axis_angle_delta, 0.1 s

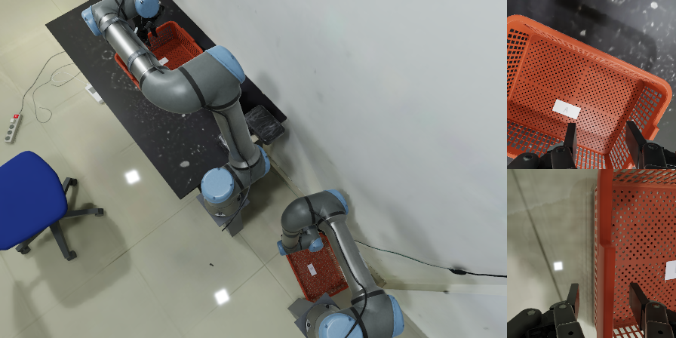R 272 -36 103, -7 -25 -97, -25 -93 26, 47. L 160 937 983, 1 1 -100, -90 -43 -1, 45. Camera -105 -21 1969, 22 26 -94, 77 -64 0

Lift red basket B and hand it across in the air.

right position: -0.1 -0.5 -1.8; rotation: -0.52 0.68 -0.52 0.1
left position: 0.0 0.0 0.0; gripper: 4.6
